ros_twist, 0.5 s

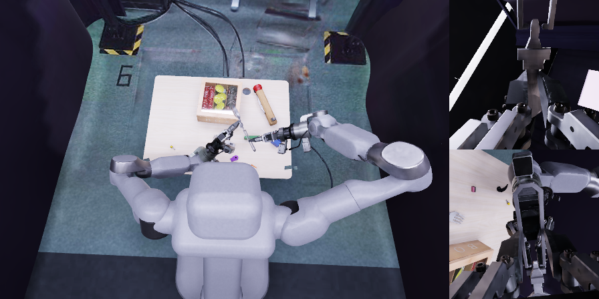R 351 -107 292, -6 88 -48, -43 41 80, 25. L 431 -45 304, 51 -62 59, 44 -41 -80, 12. Camera -40 0 1374, 30 1 -95, 4 -100 0

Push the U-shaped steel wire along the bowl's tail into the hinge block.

right_twist: {linear: {x: 0.012, y: 0.007, z: 0.002}, angular: {x: 0.00, y: -0.01, z: -0.02}}
right_gripper: {position: 0.000}
left_twist: {linear: {x: 0.000, y: 0.000, z: 0.000}, angular: {x: 0.00, y: 0.00, z: 0.00}}
left_gripper: {position: 0.000}
